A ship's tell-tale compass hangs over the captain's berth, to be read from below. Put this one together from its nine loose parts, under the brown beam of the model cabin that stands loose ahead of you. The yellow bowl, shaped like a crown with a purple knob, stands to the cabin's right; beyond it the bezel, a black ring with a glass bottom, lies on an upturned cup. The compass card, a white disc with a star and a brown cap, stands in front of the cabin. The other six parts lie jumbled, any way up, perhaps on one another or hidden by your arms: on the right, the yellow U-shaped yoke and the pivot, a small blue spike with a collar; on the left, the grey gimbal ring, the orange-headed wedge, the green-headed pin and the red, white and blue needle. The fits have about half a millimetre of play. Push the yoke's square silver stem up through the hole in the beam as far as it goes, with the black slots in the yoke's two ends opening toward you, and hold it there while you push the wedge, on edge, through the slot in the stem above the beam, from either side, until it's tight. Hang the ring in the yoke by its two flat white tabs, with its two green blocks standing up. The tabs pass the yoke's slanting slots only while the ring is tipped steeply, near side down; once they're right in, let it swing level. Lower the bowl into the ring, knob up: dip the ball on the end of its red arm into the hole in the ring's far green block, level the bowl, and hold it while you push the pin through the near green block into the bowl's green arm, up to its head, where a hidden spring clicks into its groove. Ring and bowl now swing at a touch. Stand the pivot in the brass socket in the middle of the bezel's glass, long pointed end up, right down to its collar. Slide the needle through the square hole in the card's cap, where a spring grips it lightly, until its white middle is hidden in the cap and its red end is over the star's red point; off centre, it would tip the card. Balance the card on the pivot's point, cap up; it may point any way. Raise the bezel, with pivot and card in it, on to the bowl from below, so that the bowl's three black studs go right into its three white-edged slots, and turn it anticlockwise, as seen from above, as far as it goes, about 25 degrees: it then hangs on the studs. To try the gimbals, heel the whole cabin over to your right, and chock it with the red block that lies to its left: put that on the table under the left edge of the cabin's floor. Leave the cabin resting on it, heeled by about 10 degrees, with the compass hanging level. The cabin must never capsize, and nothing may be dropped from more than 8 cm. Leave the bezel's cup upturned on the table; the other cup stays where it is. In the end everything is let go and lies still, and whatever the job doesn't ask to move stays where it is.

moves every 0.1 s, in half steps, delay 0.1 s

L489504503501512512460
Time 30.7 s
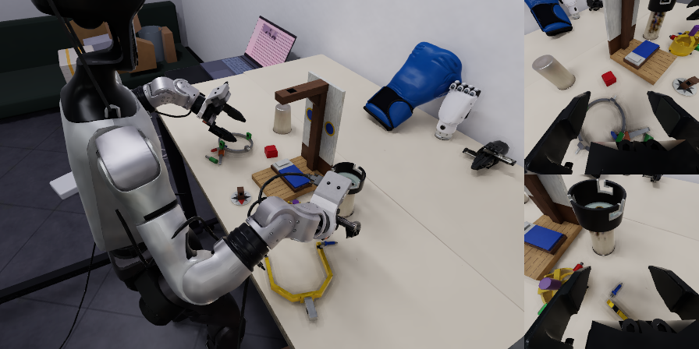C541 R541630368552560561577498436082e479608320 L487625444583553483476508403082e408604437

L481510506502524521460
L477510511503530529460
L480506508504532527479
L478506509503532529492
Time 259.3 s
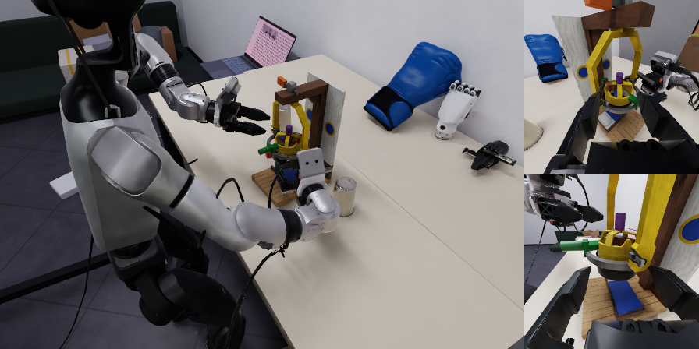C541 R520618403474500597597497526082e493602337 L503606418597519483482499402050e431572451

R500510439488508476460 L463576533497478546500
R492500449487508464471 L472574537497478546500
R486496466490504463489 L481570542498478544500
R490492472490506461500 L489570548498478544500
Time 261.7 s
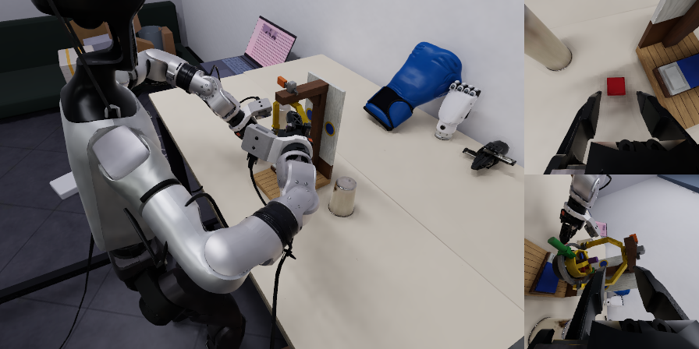C541 R514587397500505600525403505039e490587313 L504636443563576512521498402050e437580449

R503488511503506477500 L497502501
R507492508502506483500
R508496506502508487500 Le492520498
R508498506501508489500 L496504500e492522498
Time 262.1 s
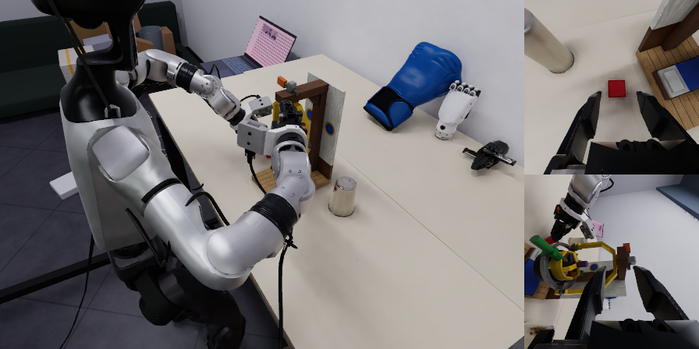C541 R512584399499502600511401502039e490587314 L504636444564576512521498402050e437581449

R508496506503506490500
R510496507504506488500 L504494502
R512498504503506490500
R513504500499508493500
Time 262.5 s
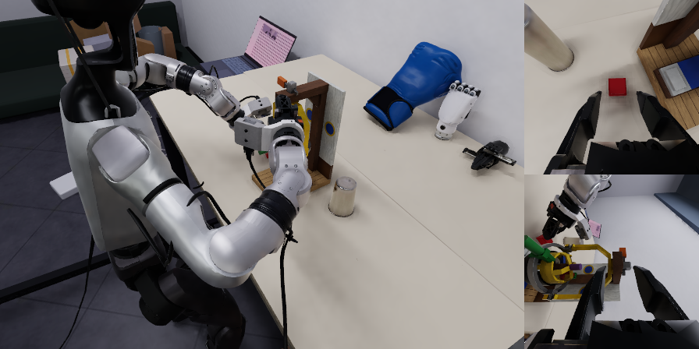C541 R511582401498499600503400500039e491588315 L504636444563576512521498402050e436583449

R515506497498508499500 Le496512498
R515506497500508500500 Le496512498
R518506496499508502500 L497504501
R518506496499508502500
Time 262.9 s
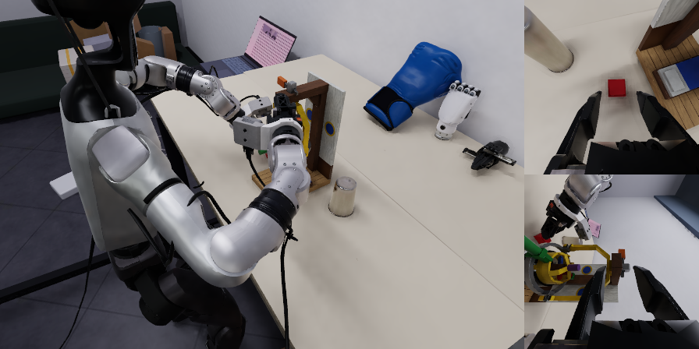C541 R511581402498499600502400499039e491588315 L504635444564576512521498402050e436584449

R513508496499506502500
R511506497
R507504499
R503502499
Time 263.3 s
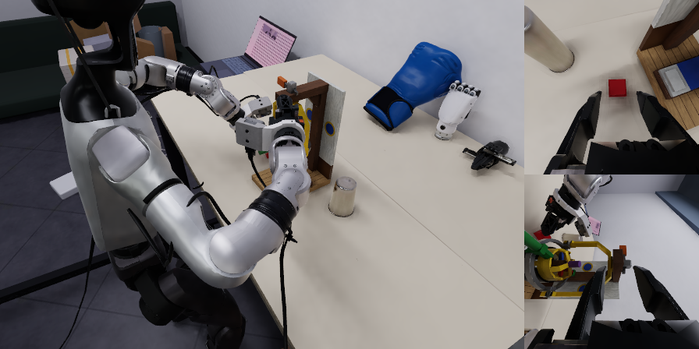C541 R512582401500500600502400500039e491588315 L504636444564576513521498402050e436584449

hold
hold
hold
hold
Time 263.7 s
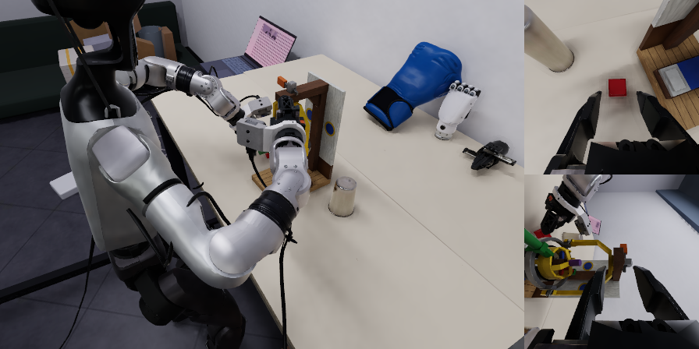C541 R513582401501500600502400500039e491589315 L504636444563576512521498402050e436585449

R502500519 L506518501500498500500
R502500539500502500500 L512536504
R502502548 L515542505
R504508545 L511542510
R501506534 L509532509
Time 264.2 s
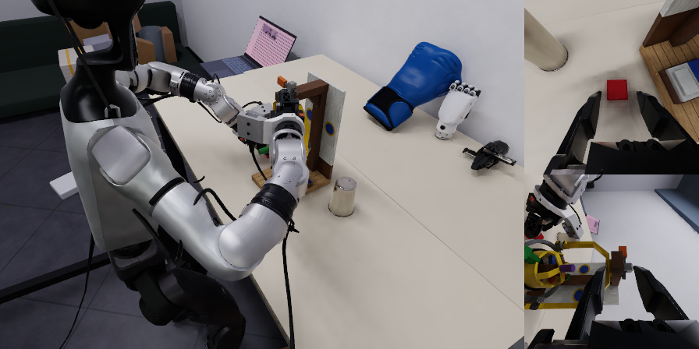C541 R513581407502498600502400498039e493590319 L506641444563576513522498402050e438588447

R502506523 L505524507e505522489
R503506511 L503514504e502516492
R501504507 L501504503
R500502504500500500462
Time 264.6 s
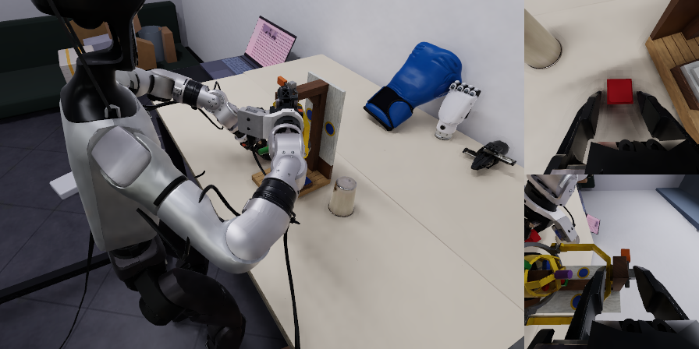C541 R513582411502499600503400499039e495592322 L507645445563576513522499403050e439591445

R498500504500500500462
R499500502500498500477
R499500502498498499483
R499500502498500499483
